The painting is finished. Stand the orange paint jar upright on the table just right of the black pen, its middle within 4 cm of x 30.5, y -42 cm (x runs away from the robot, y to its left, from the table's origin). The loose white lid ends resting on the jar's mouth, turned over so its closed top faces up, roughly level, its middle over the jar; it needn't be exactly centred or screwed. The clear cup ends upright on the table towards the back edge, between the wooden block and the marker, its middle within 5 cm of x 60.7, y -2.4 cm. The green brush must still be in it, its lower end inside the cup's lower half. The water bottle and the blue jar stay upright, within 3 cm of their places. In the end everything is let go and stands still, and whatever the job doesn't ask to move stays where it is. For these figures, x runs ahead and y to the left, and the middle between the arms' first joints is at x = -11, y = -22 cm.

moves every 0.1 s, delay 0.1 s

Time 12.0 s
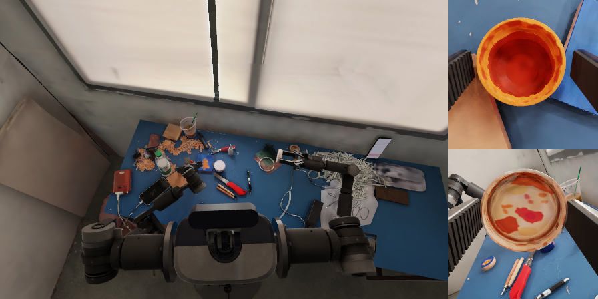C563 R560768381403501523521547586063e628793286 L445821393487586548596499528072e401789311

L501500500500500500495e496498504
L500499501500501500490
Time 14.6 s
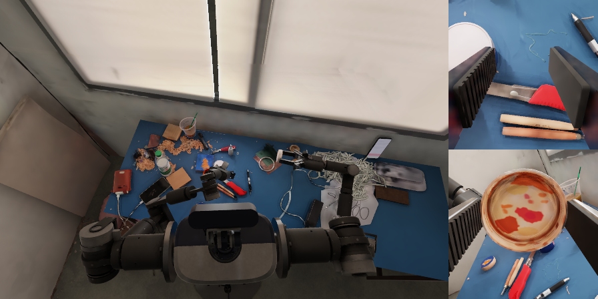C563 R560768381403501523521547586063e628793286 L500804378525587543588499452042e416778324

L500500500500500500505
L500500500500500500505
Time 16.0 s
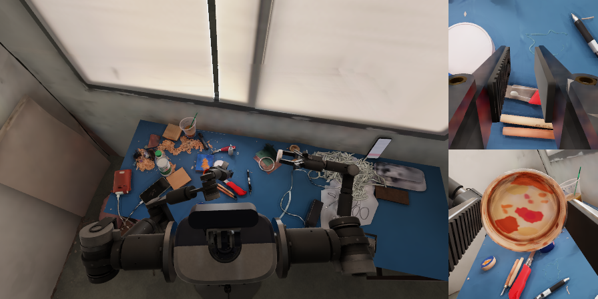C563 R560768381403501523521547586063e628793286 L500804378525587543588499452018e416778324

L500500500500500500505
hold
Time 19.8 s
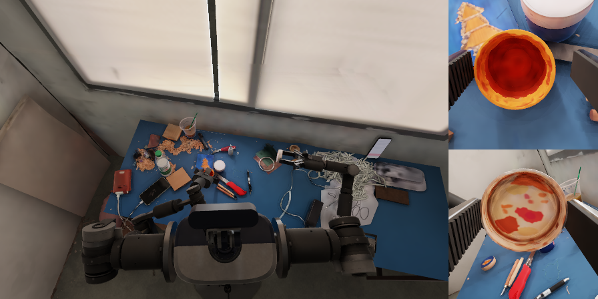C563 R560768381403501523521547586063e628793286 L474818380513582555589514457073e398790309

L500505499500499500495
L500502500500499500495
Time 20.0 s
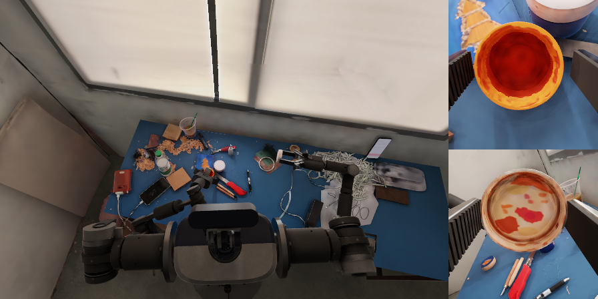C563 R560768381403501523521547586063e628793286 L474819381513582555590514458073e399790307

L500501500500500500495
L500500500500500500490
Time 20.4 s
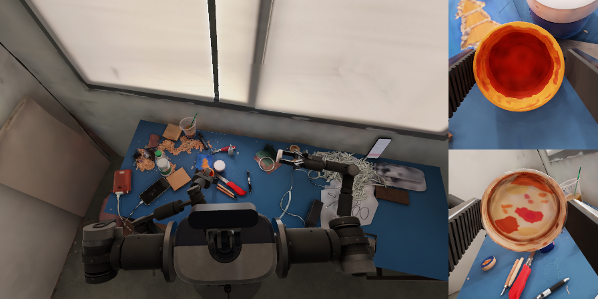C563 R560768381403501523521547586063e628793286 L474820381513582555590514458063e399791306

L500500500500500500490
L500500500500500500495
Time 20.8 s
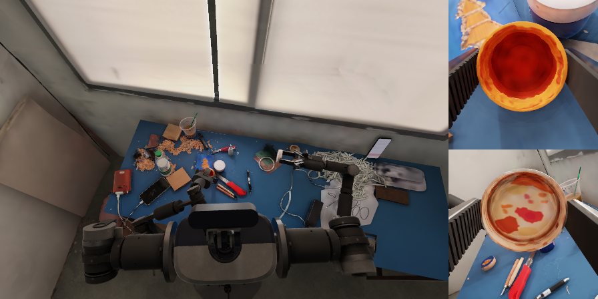C563 R560768381403501523521547586063e628793286 L474819381513582555590514458060e399791306

L502487495499501500505
L504482490499503500500
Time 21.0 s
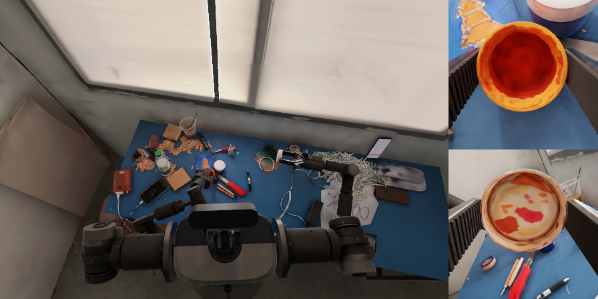C563 R560768381403501523521547586063e628793286 L474818380513583555590514458060e400791307

L513481484499506500500e516500499
L519482479497508500500e525501494
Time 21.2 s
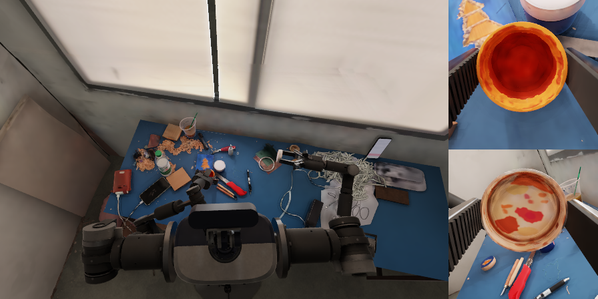C563 R560768381403501523521547586063e628793286 L475815377514583554588514455060e402790307

L533488478495511500500
L543494480495513500500
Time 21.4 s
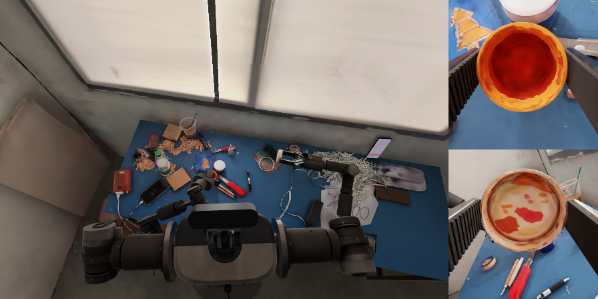C563 R560768381403501523521547586063e628793286 L480811373517585550585514449060e407790307

L549497486495514501500
L554497493495515501500
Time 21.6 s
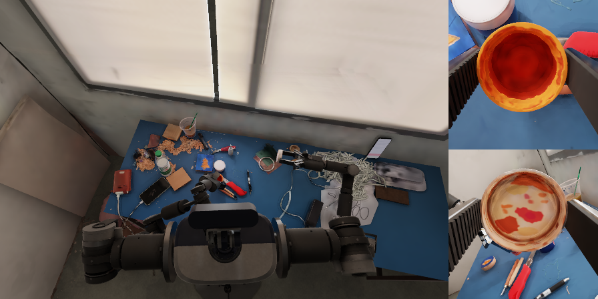C563 R560768381403501523521547586063e628793286 L489811369521587544579511440060e413788309

L557498497495514501500
L557498500495514502500e529471532
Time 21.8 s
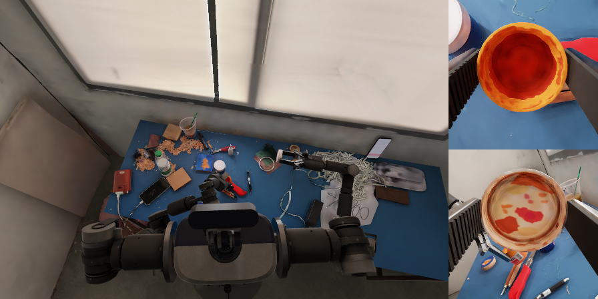C563 R560768381403501523521547586063e628793286 L500811367525589538571510431060e420785313

L556499504494514502500e526465538
L553498511495514502500
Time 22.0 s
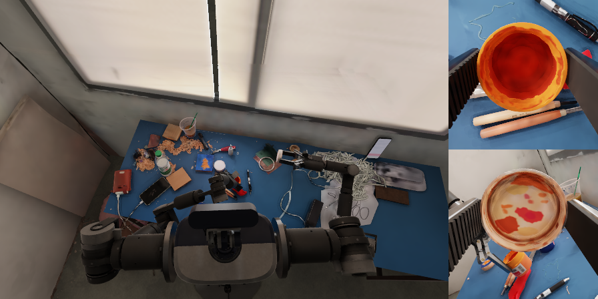C563 R560768381403501523521547586063e628793286 L513812367528591530563506423060e426779320

L552499516496514501500
L550502517496513502500e509424563
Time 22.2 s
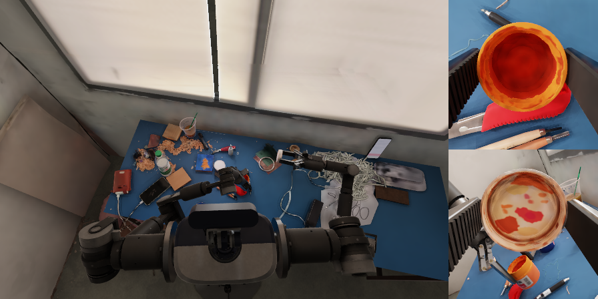C563 R560768381403501523521547586063e628793286 L525812368531593522554502416060e430769329

L536506519498510503500e508421555
L524509521501507503500
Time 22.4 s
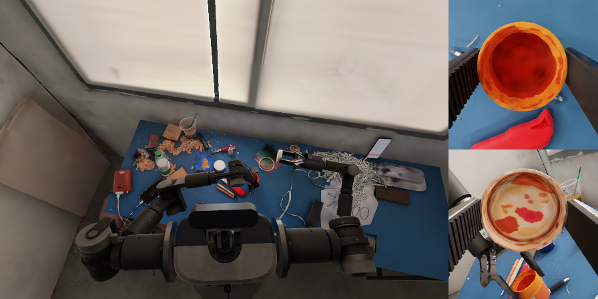C563 R560768381403501523521547586063e628793286 L536814370532593515545498411060e432755340

L514510517502504501500
L503513515502502502500
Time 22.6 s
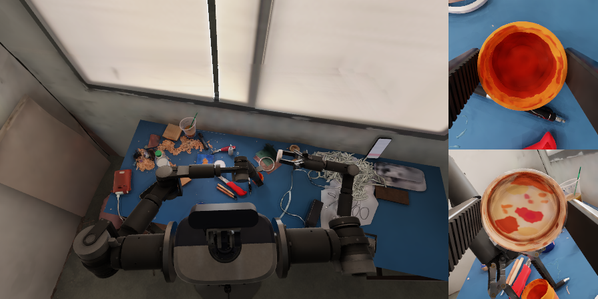C563 R560768381403501523521547586063e628793286 L541816373532594513541498409060e434740348

L502512504e505472508
L495508508502500502500
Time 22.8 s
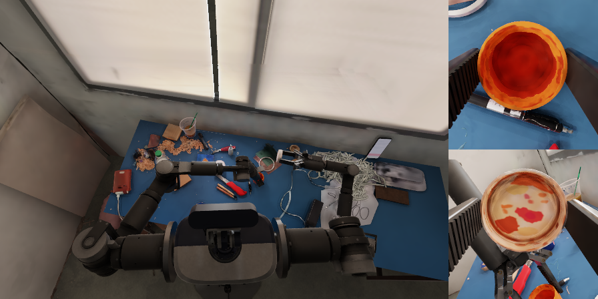C563 R560768381403501523521547586063e628793286 L542820373532594511539498408060e435734350

L499505502
L500503500
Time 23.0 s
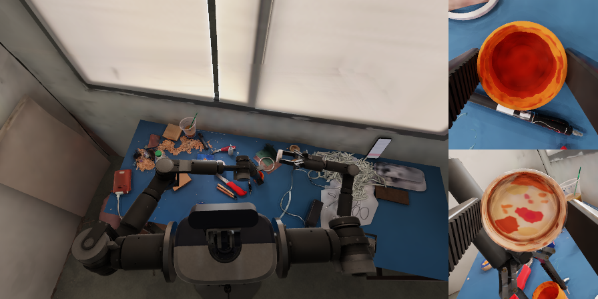C563 R560768381403501523521547586063e628793286 L542820374531594513539499408060e435731351

L500502500500500500515
L500501500501500500515
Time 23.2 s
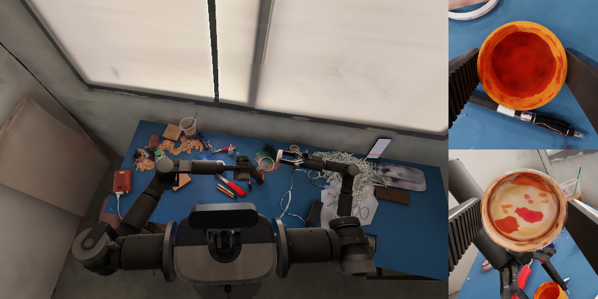C563 R560768381403501523521547586063e628793286 L542821375531594513539499408061e435731350

L500500500500500500512
hold
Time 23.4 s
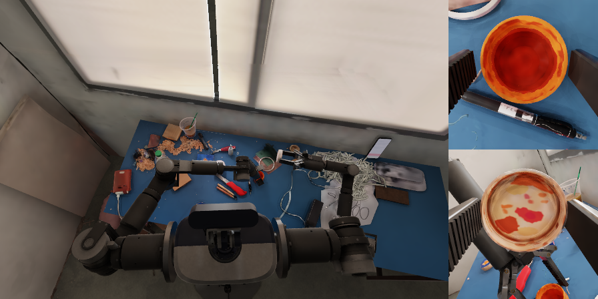C563 R560768381403501523521547586063e628793286 L542821375531594513540500408071e435731350

hold
hold
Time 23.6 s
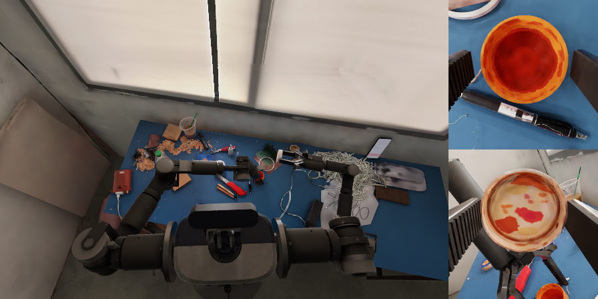C563 R560768381403501523521547586063e628793286 L542821375531594513540500408073e435731350

hold
L499495500
L499489500
L499478501
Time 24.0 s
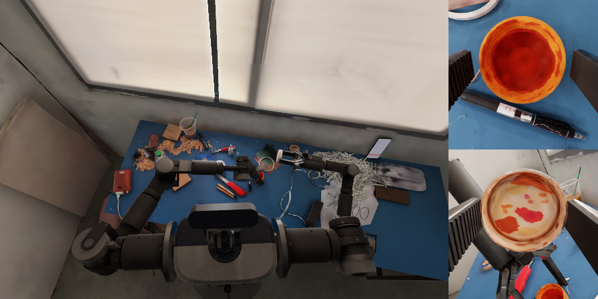C563 R560768381403501523521547586063e628793286 L542820374532594513540499408073e435731351

L499470501499498498500
L497468502494494494500
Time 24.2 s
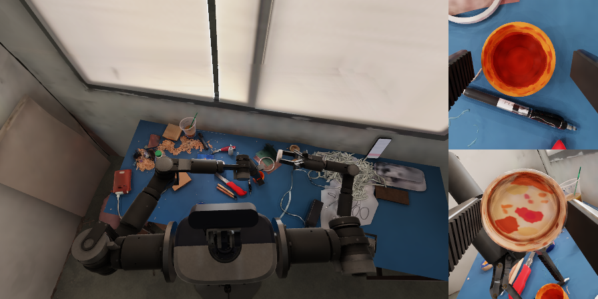C563 R560768381403501523521547586063e628793286 L542815374532594512540499408073e434729352

L494469504490491492500
L491474506487486490500
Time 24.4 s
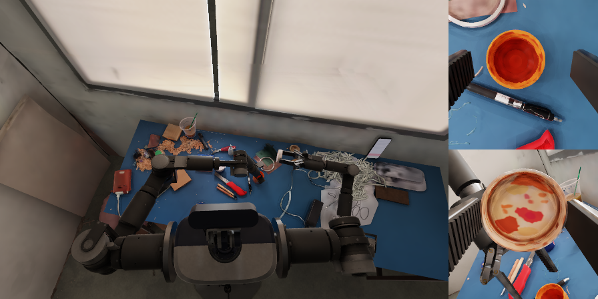C563 R560768381403501523521547586063e628793286 L541809374536593509544491411073e430728354

L490477506485484487500
L488480507484484486500
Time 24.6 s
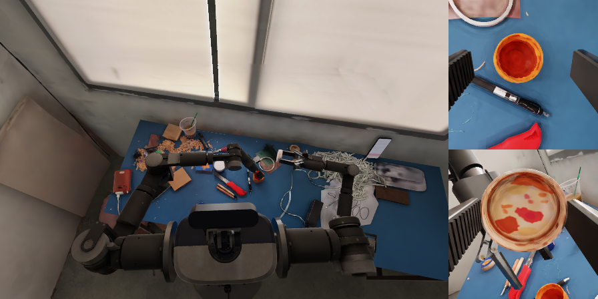C563 R560768381403501523521547586063e628793286 L539802375543590504553479418073e423728355

L487481507483483487500
L487480506483483487500
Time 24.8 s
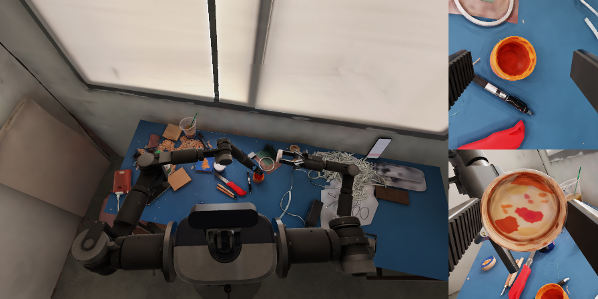C563 R560768381403501523521547586063e628793286 L537798376552585499559463428073e415732356

L488480505483484486500
R497500501e493503502 L487481506483484487500
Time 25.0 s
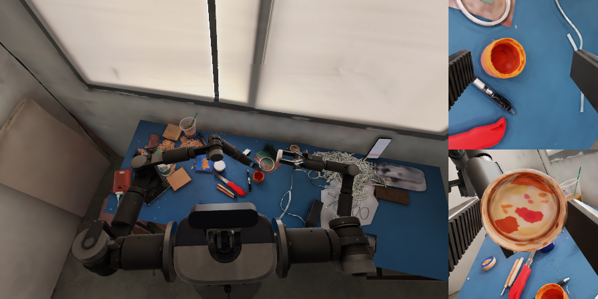C563 R560768381403501523521547586063e628793286 L535793377561579496563448442073e407736356

R495501502e491503503 L487482506483483487500e462521492
R488499504 L488481506484483487500
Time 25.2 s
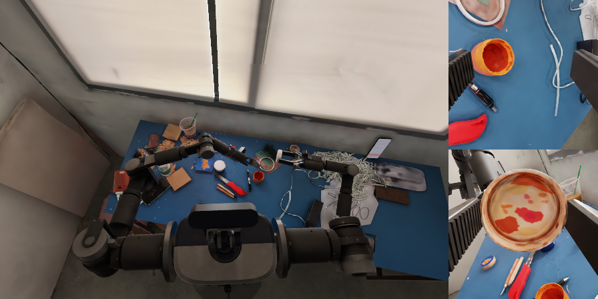C563 R559769381403501523521547586063e627794286 L533789378570571495563435457073e399741354

R482499505 L486482506484484487500
R478499505 L487481505483484486500
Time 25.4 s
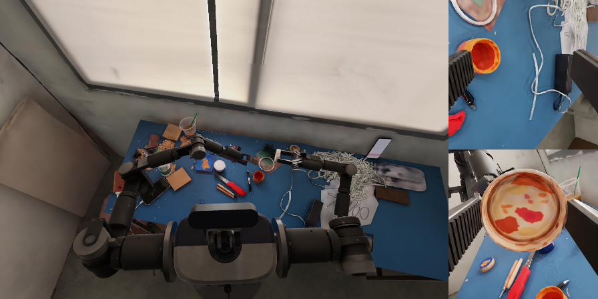C563 R557769382403501524521547585063e625794287 L531784378578563496560424474073e391746352

R476499506 L487482505483483487500
R476498506 L487482504484484487500
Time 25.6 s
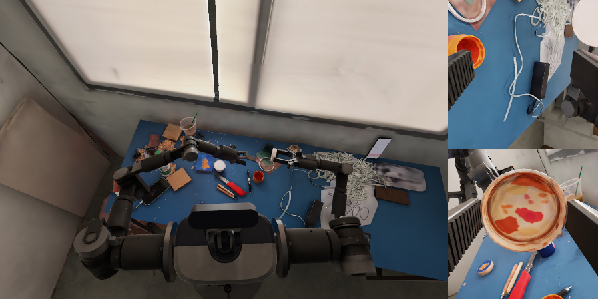C563 R552769383403501524521547585063e622795288 L529779379584553498553416492073e385752348

R476498506 L488482504484484487500
R475499506e478505507 L488483504483484487500e485535469
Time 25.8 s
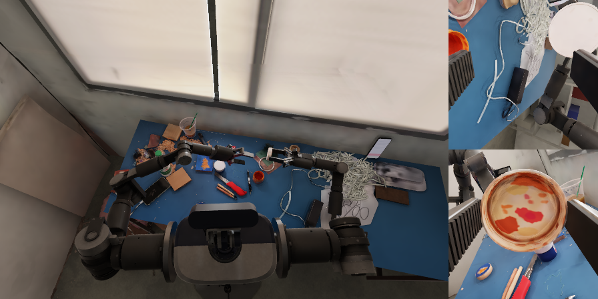C563 R547769384403501524521547585063e619796289 L527774380590544503544411508073e380757343

R475499506e477505507 L488482503484484487500e490538465
R477497506 L490483503484485487500
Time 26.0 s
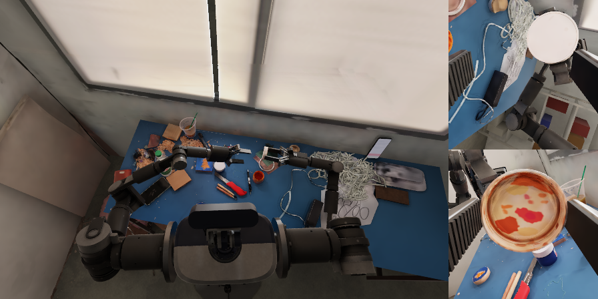C563 R542769386403501524522547585063e616796291 L525770382593536510533409524073e377764337

R479498505 L491486501486487489500
R485498503 L493491501490491493500
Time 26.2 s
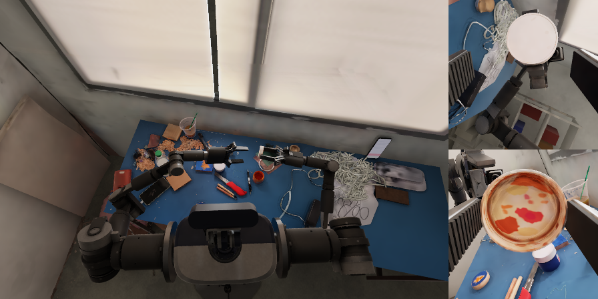C563 R537769387403501524521547585063e612797292 L523766382594528517520410538073e376771331

R491498502 L496494499494495495500
R496499501 L498497499497498497500e505511489
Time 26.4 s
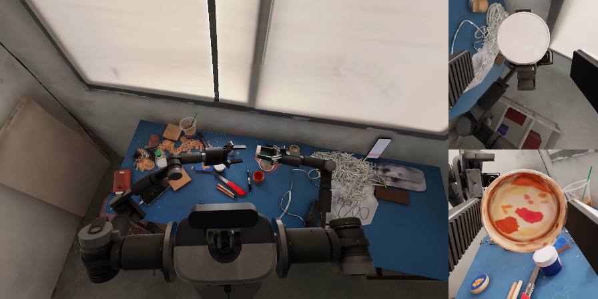C563 R535769387403501524521547586063e611797292 L521764383594525521514411544073e376775327

L500501499e505507494
hold
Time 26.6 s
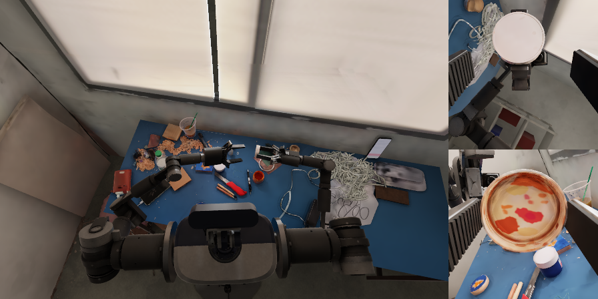C563 R534769387403501523521547586063e610797293 L520763383595523522511412546073e376776325

hold
hold
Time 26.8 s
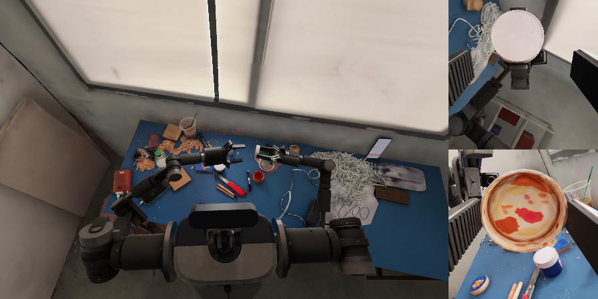C563 R534769387403501523521547586063e610797293 L521763383595523522511412546073e377777324

hold
L504501502
L508504503
L517508505
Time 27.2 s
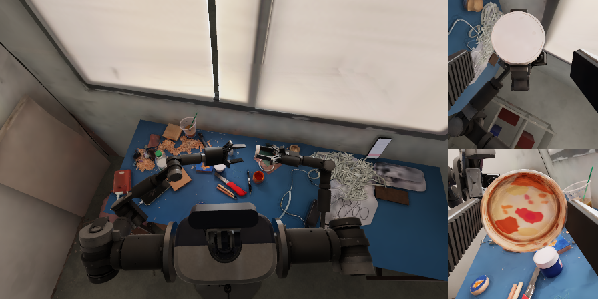C563 R534769387403501523521547586063e610797293 L521764384595523522511412546073e378777324

L525511507
L527510506e529506499
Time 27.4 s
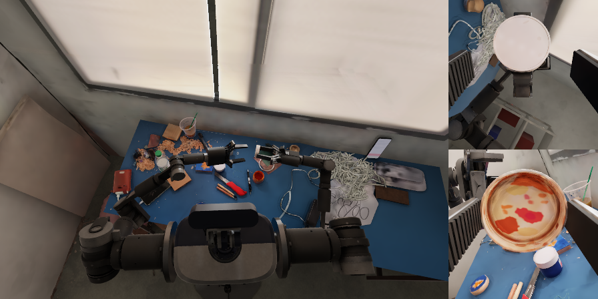C563 R534769387403501523521547586063e610797293 L525766385595524522511412547073e381777325

L526508505e529506498
L522503504
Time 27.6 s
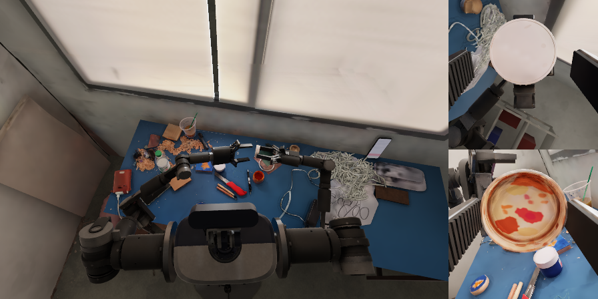C563 R534769387403501523521547586063e610797293 L531768387595523522511412546073e387778326

L517503502
L511502501
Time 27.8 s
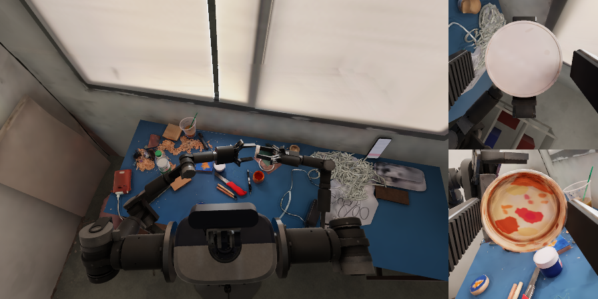C563 R534769387403501523521547586063e610797293 L535769388595523522511412547073e391779326

L506501500
L503500500500500500495
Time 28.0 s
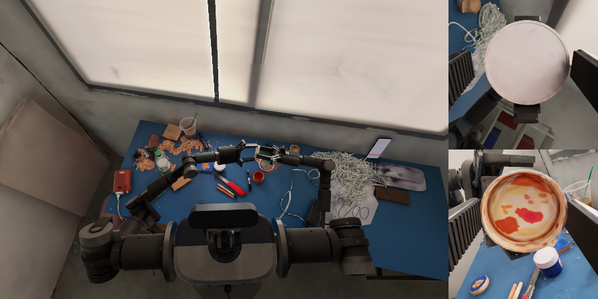C563 R534769387403501523521547586063e610797293 L536770388595523522511412547073e393779326

L501500501500500500495
L500500500500500500495
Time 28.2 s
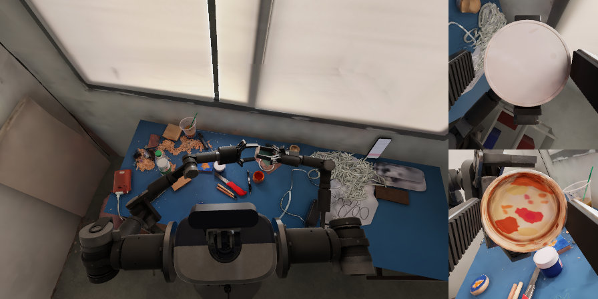C563 R534769387403501523521547586063e610797293 L537770388595523522511412547071e393779326

L500500500500500500490
L500500500500500500490
